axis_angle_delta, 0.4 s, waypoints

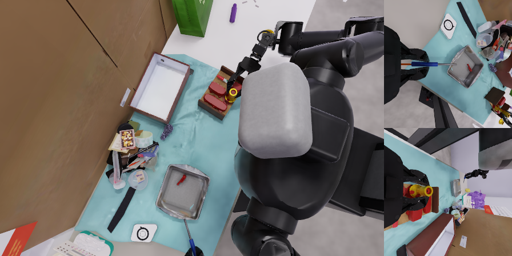R 168 -223 114, 16 89 -42, 98 -17 -1, 34. L 63 429 100, 24 -40 -88, -73 -67 11, 16. Camera 199 141 1059, 7 -16 -98, -91 -41 0

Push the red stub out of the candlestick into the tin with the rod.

right position: 1.3 6.2 5.1; rotation: 0.20 0.83 -0.52 11.8; gripper: 0.0
left position: 0.0 0.0 0.0; gripper: 0.0
